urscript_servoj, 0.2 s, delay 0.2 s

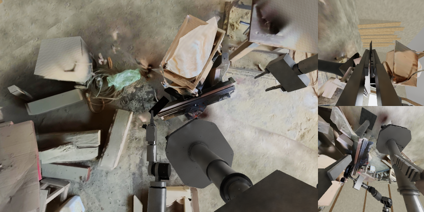R joints 147 -56 46 95 78 -99 -53, 374 -371 1236, 2 38 -93, -98 -17 -9, 73. L joints -90 -99 123 -67 -10 -8 -76, 540 143 1102, 83 -54 -17, 18 -3 98, 3. Camera 524 109 2029, 3 -2 -100, -54 -84 0
servoj([2.5661, -0.9776, 0.8095, 1.6632, 1.3633, -1.7290, -0.9223]) # right
rq_move(17) # right
servoj([-1.5702, -1.7348, 2.1478, -1.1709, -0.1830, -0.1480, -1.3239]) # left
rq_move(244) # left

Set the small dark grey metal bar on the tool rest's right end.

servoj([2.5219, -0.9841, 0.8815, 1.7114, 1.3396, -1.7005, -0.6234]) # right
rq_move(22) # right
servoj([-1.5205, -1.7664, 2.1206, -1.3038, -0.1579, -0.0343, -1.2907]) # left
rq_move(255) # left
